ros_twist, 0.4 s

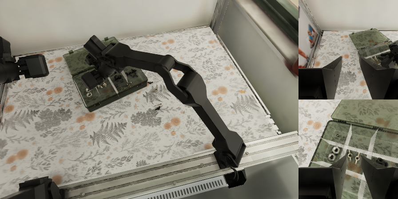R 435 97 82, 41 37 -83, 56 -83 -9, 26. L 352 300 282, 74 -1 -67, -2 -100 -1, 35. Camera -119 7 716, 52 -12 -84, -23 -97 0

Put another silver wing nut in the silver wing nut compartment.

right_twist: {linear: {x: -0.009, y: -0.018, z: 0.015}, angular: {x: 0.00, y: 0.02, z: -0.06}}
right_gripper: {position: 0.031}
left_twist: {linear: {x: 0.000, y: 0.000, z: 0.000}, angular: {x: 0.00, y: 0.00, z: 0.00}}
left_gripper: {position: 0.035}
